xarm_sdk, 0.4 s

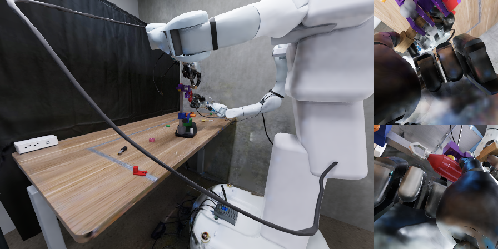R 458 45 255, -13 95 28, -99 -14 1, 27, tips -22 -143 244, -22 -182 245, -5 -143 145, 21 -137 143, 37 -147 131. L 411 79 300, 4 -7 -100, 19 -98 8, 13, tips -39 155 227, -40 179 226, -20 155 132, 0 156 130, 15 166 116. Camera 20 779 294, 52 -82 -26, -84 -54 0
right.set_servo_cartesian([458.3, 45.1, 255.0, 1.7, 73.9, 99.7])
right.set_gripper_position(243)
right.move_thumb(-22.2, -142.9, 243.6)
right.move_index(-21.9, -182.2, 244.8)
right.move_middle(-5.1, -142.6, 144.7)
right.move_ring(20.6, -137.5, 143.3)
right.move_little(36.7, -147.4, 131.1)
left.set_servo_cartesian([411.3, 78.7, 300.4, 175.6, -1.5, 11.0])
left.set_gripper_position(112)
left.move_thumb(-39.3, 155.3, 226.9)
left.move_index(-39.9, 179.4, 226.1)
left.move_middle(-19.8, 154.7, 132.4)
left.move_ring(0.2, 155.8, 130.3)
left.move_little(14.7, 165.9, 115.8)

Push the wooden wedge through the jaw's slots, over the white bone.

right.set_servo_cartesian([458.9, 44.7, 255.0, 1.5, 73.9, 99.4])
right.set_gripper_position(0)
right.move_thumb(-22.3, -142.8, 243.7)
right.move_index(-21.9, -182.1, 244.7)
right.move_middle(-5.0, -142.4, 144.9)
right.move_ring(20.5, -137.6, 143.2)
right.move_little(36.6, -147.5, 131.0)
left.set_servo_cartesian([415.7, 79.1, 300.4, 175.7, -1.6, 11.1])
left.set_gripper_position(0)
left.move_thumb(-39.4, 155.2, 227.0)
left.move_index(-39.9, 179.3, 226.0)
left.move_ring(0.2, 155.7, 130.3)
